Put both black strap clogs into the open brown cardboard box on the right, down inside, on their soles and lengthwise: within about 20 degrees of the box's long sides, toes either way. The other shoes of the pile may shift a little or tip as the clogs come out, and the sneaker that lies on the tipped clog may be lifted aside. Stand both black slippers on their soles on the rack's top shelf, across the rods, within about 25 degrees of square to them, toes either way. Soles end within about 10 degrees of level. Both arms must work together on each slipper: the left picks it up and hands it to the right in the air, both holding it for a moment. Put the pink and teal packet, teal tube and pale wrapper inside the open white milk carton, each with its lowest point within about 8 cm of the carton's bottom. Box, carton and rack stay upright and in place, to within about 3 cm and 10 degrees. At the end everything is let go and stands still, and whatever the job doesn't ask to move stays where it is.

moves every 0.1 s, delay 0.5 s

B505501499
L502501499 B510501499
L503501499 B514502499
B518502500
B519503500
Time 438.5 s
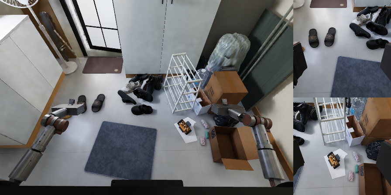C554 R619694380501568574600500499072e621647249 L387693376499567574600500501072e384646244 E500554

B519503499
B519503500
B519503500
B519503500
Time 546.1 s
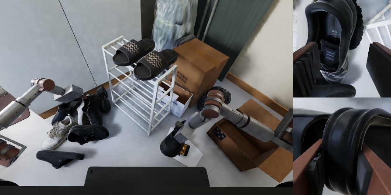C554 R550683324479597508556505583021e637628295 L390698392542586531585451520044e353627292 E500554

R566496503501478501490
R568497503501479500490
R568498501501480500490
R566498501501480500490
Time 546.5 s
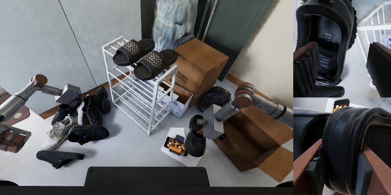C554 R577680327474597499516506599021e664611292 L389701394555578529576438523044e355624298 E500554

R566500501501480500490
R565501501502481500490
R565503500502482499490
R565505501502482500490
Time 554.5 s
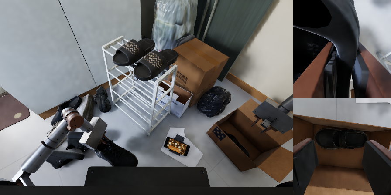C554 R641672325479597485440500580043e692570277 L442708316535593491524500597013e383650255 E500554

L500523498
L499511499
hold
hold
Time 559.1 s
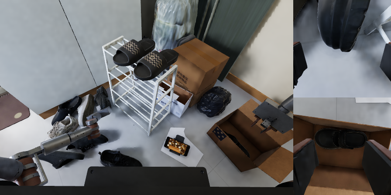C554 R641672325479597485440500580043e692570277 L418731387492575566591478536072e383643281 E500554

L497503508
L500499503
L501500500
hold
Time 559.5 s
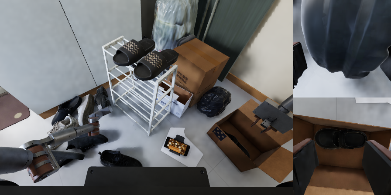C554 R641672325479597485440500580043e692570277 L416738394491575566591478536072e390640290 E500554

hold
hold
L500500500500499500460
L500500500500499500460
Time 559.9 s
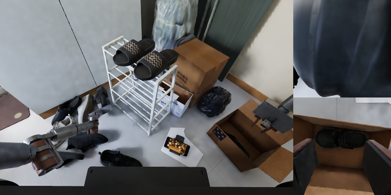C554 R641672325479597485440500580043e692570277 L415739397491574566591478536072e392638293 E500554

L500499500500500499460
L499500500500500500460
L500500500500500500460
hold
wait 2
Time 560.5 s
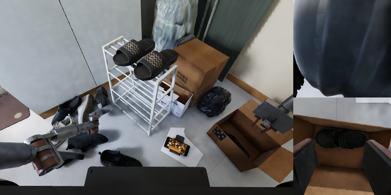C554 R641672325479597485440500580043e692570277 L416739397492574566590478537062e392638293 E500554

hold
R494498499499504500500 L503495491
R488496498497507500500 L507490482
R478494499496511500500 L510480474
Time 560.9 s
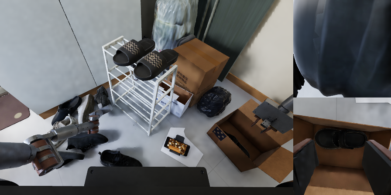C554 R641672325479597485440500580043e692571277 L416739397492574566590477536062e391639291 E500554

R471493499495515500500 L512470471
R464490498494517499500 L512463472
R459489498493519499500 L510457475
R456488500493520499500 L505456474503503503490
R456488500493520498500 L500457473506506506490e482506466
R455487501494519498500 L491467472510511510490e474504462
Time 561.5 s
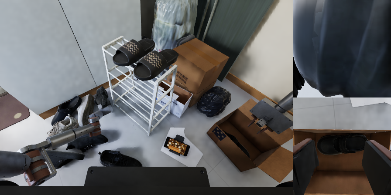C554 R632670324477596482455506589043e691575279 L420729388492574566590477537061e385643282 E500554

R453487501495520497500 L484474474514514513490
R453487501496519496500 L485480472515515514490
R453486501496518496500 L490482472515515514490
R453486501496519496500 L494485470514514515490
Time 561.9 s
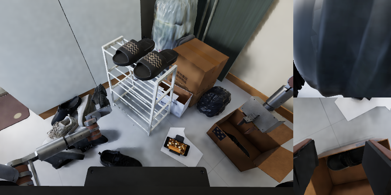C554 R614665323474594478486519597043e686585284 L422710376491571570593480532061e375646269 E500554

R453486501497518496500e464527524 L498484470514515516490
R453486500498518495500e460526524 L503486471514515515490
R453486499499518495500 L506487471515514515490e482492485
R453485498500517495500 L510488472515514516490e487494489
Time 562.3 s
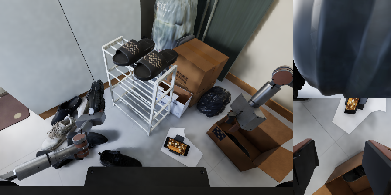C554 R595660323474594479519526595043e675596293 L416699366495551586600496508061e362645255 E500554

R453485498500518495500 L514488472514514515490
R453486496501518495500 L518488474514514515490
R454486495502518495500 L520489475515513516490
R454486493503519495500 L523490477515513516490
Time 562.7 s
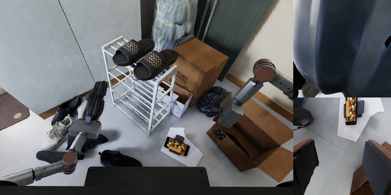C554 R575654323476596483549527583043e659606304 L418691353507529595597520487060e352642248 E500554

R454487491504519494500 L526490479514514516490
R453488489505518495500 L528489481514514516490
R453489488506519496500 L530490482514513516490
R454491485506519496500 L532490484514513516490
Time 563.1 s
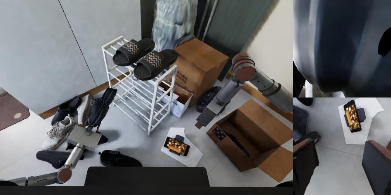C554 R556649321481598490574521564043e636611313 L425686342522511597584548476060e347639246 E500554

R455492483507519496500e438490502 L534489485514514516490
R456494482507519497500e441487499 L535489487513514516490e501500505
R457495482508519497500 L536490488513513516490e501500502
R457497479509519497500 L535490490513513517490
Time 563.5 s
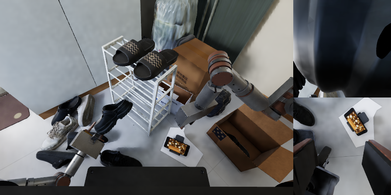C554 R537644317489599502592509538043e609613318 L438682333541498591563573473060e347639250 E500554

R457498478509519498500 L538491489513514517490
R462500480508516499500e454486485 L538492489513513516490
R467501481507514500500e462484488 L538493489512513516490e505502508
R478500488505510500500 L530494492508510511490e505502503
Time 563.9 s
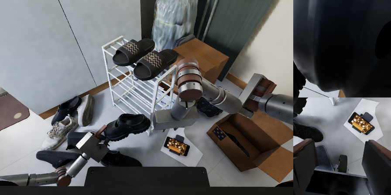C554 R518642310498599516600501506043e583610316 L453678326562494579535592480060e347639255 E500554

R485500491503506500500 L520495496506506507490
R493500496502503499500 L510497498503503504490
R498499498e497494503 L502498500
Re501495505
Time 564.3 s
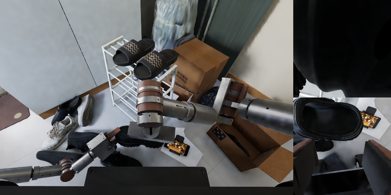C554 R503639302507596527597499478043e563604309 L471672320579499561506600494059e348636260 E500554

hold
hold
hold
R500509505
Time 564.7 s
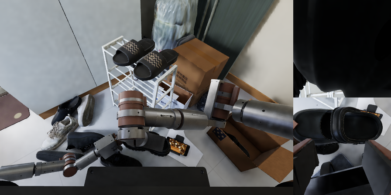C554 R499639299509595529596499473043e557601306 L477671319582501557499600499059e349636262 E500554

R500517510
R501527516500499500500
R501535520500498500500e518506509
R504535519e517506507
R504532518500499499500
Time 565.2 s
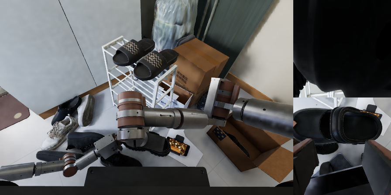C554 R498639300509595530596500473043e558601307 L477671319582501557499600500059e349636262 E500554

R503525511
R503518506
R501509503
R501502501
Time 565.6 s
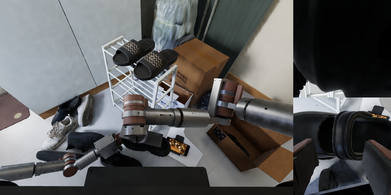C554 R499653308507595530597500475043e564604309 L477671319582501557499600499059e349636262 E500554

hold
hold
R500500500500500500460
R500500500500500500460
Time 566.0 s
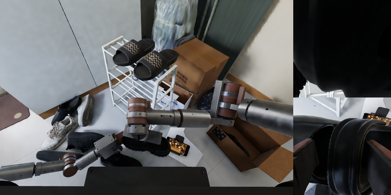C554 R499662312508595530597500475043e567606309 L477671319582501557499600499059e349636262 E500554

R499500500500500500475
R500500500500500500477
R500500500500500500477
R500500500500500500477
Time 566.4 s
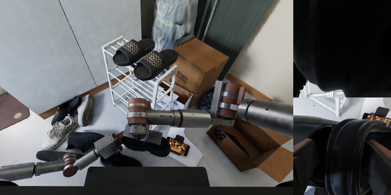C554 R499662312508595530597500475025e567606309 L476671320582501557499600499059e349636262 E500554

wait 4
L500500500500500500514
L500500500500500500514
L500499500501500500507
hold
hold
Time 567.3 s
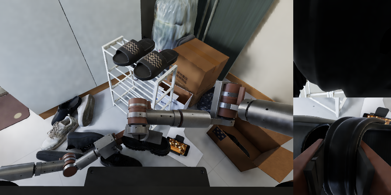C554 R500662312508595530597500475023e567606309 L476671320582501557499600499059e349636262 E500554

hold
hold
hold
L491500502
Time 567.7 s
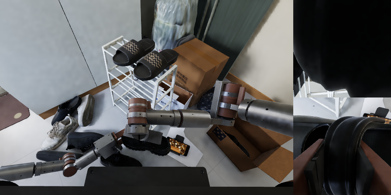C554 R500662312508595530597500475022e567606309 L476671320582501557500600499074e349636262 E500554

L482500504
L469498502
L459495500
R512501502499502500490 L455491490
R523503504499503499490 L454485482
R540505508498506499490 L458486480
R554506509497509499490 L462487481
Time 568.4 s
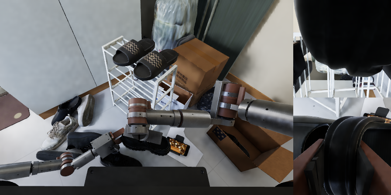C554 R499662312508595530597500475022e568607310 L469670321582500557500600500074e343632262 E500554

R561509512498510498490 L472491486
R562509513498509498490 L481495491
R563508513498509498490e556514499 L491497496
R563508514498510499490e557513495 L498500499
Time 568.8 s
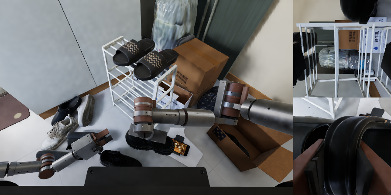C554 R509663313510596528596499471022e576608312 L450664315582500557500600500074e329621262 E500554

R562509513498510499490
R564509513499510498490
R563508513500509498490
R564507513500509499490
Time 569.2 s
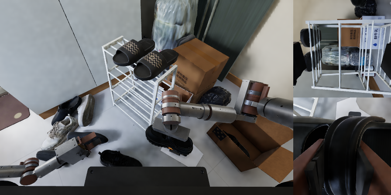C554 R536666318516596523590495457022e599612315 L441661311582501557499600500073e322614261 E500554

R564506513500509499490
R565506512500509498490e557490482
R564506511500509499490e556487478
R564506510501509499490
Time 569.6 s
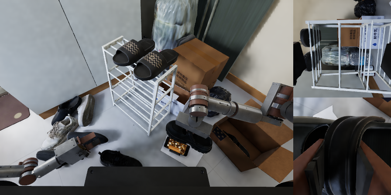C554 R563669324521596519583493445022e624614312 L441661311582501557499600500073e321613261 E500554

R566505509501509499490
R566505508501508499490
R567504507502508499490
R566503506502508499490
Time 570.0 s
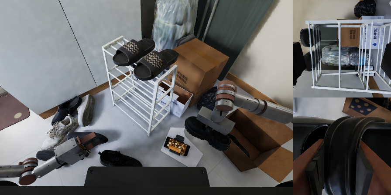C554 R590672329523596516575493434021e649608305 L441661311582501557499600500073e321613261 E500554

R567503504502507499490
R567503503502507500490
R568503502502507500490
R568503500503507500490
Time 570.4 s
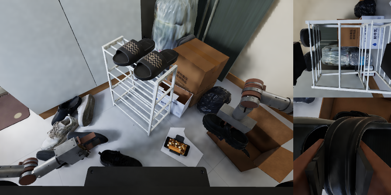C554 R617674333525596516566495425021e671596295 L441661311582501557499600500073e321613261 E500554

R551521499502505500490
R535540499
R520547500
R512547503
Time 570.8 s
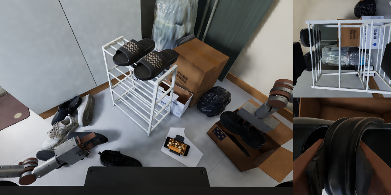C554 R645676335525595517559499419021e685581284 L441661311582501557499600500073e321613261 E500554

R509544503e490534497
R509541503e490533495
R505541500
R501541499
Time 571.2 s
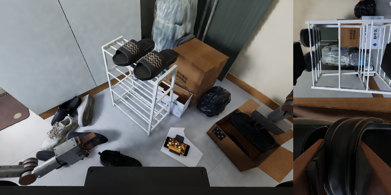C554 R661692337526595518556501417021e689581279 L441664310582501557499600500073e321616260 E500554

R499536499
R499530499
R499524499
R499519499
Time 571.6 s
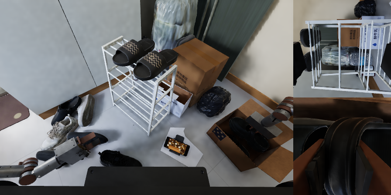C554 R665711339526595518556500417021e684593279 L441664310582501557499600500073e321616260 E500554

R499510499
R499502500
hold
hold
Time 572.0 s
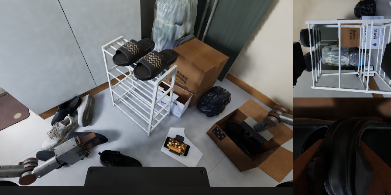C554 R665724339526595517556500417021e679603278 L441664310582501557499600500073e321616260 E500554

R500500500500501500521
R500500500500501500521
R500500500500500500510
hold
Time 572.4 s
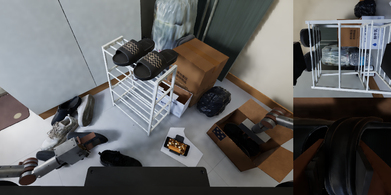C554 R664727339526595517556500417022e678606278 L441664310582501557499600500073e321616260 E500554

hold
hold
hold
hold
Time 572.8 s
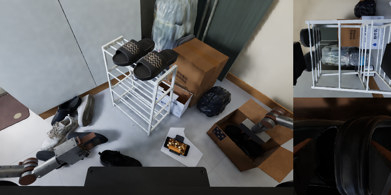C554 R664727339526595517555500417042e678606278 L441664310582501557499600500073e321616260 E500554

R500490500
R500480500
R501464500
R500452500
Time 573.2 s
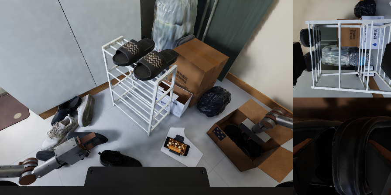C554 R664727339526595517555500417042e678605278 L441664310582501557499600500073e321616260 E500554

R498446499
R496443498
R495443498
R494443498
